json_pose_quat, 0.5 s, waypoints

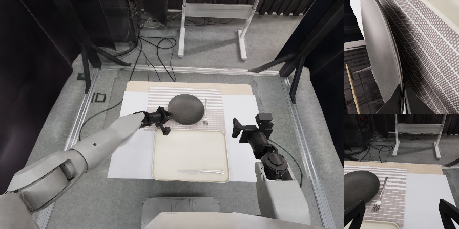R 446 -238 266, 93 3 -37, 3 -100 -1, 89. L 589 61 32, 41 -74 -54, -25 47 -84, 5. Base. Head 0 64. Camera 161 59 875, 46 -1 -89, -1 -100 0
{"right": {"position": [0.446, -0.238, 0.266], "rotation": [0.012, -0.829, -0.010, -0.560], "gripper": 0.089}, "left": {"position": [0.589, 0.061, 0.032], "rotation": [0.121, -0.215, 0.850, -0.465], "gripper": 0.005}, "base": [0.000, 0.000, 0.000], "head": [0.000, 1.117]}

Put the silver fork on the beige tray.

{"right": {"position": [0.446, -0.238, 0.267], "rotation": [0.010, -0.828, -0.011, -0.560], "gripper": 0.086}, "left": {"position": [0.579, 0.055, 0.048], "rotation": [0.132, -0.201, 0.828, -0.506], "gripper": 0.000}, "base": [0.000, 0.000, -0.001]}
